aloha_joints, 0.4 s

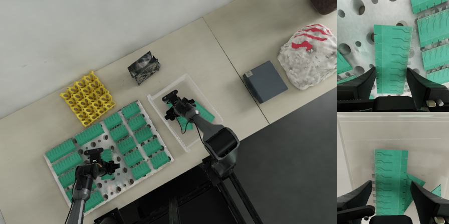R joints 9 106 -54 -2 36 6, 323 -255 31, 10 -2 -100, 6 -100 2, 76. L joints -24 94 -51 -3 53 -3, 243 180 88, -3 -2 -100, -33 -94 3, 59. Camera 194 -121 1111, 13 -8 -99, -48 -88 0
[-0.412, 1.647, -0.895, -0.045, 0.919, -0.047, 0.60, 0.155, 1.856, -0.944, -0.028, 0.623, 0.102, 0.77]

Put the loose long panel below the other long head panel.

[-0.373, 1.745, -1.040, -0.019, 0.947, -0.747, 0.49, 0.155, 1.856, -0.944, -0.028, 0.623, 0.102, 0.78]
